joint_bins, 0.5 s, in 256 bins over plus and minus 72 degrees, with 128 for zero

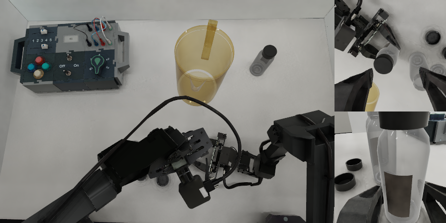R joints 14 52 50 -59 -87 -12, 253 -39 41, 26 95 -14, 96 -26 2, 45. L joints -51 2 21 -9 58 106, 220 -17 198, 1 -20 -98, -44 88 -18, 67. Camera 165 -3 835, 26 5 -96, 2 -100 -4

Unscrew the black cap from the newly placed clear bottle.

128 128 128 128 128 128 131 125 145 110 139 141 141 255
